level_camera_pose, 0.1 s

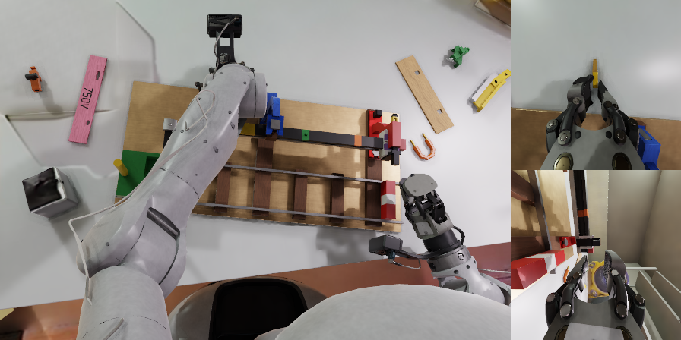R 404 749 171, -41 2 91, 3 -100 3, 29. L 63 849 439, 2 79 62, 100 -7 5, 7. Camera 868, 13 96 24, 99 -14 0
R601687293459502591503400503029 L516712360502579562600493505007

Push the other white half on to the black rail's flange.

L516709360502579562600493505000
